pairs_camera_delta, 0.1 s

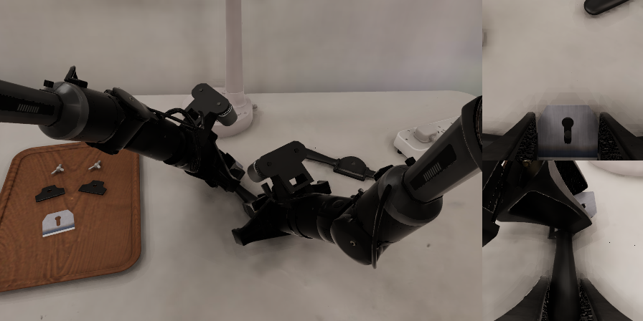R 25 68 633, -51 -1 86, 80 -38 46, 22. L -21 9 678, 56 24 79, 61 53 -59, 44. Camera 468, 0 -77 -64

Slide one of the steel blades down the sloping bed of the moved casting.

R: position x=+0 y=+0 z=+0 rotation rx=+0.1 ry=+0.0 rz=+0.1 grip=-3 | L: position x=+0 y=+1 z=+1 grip=+13
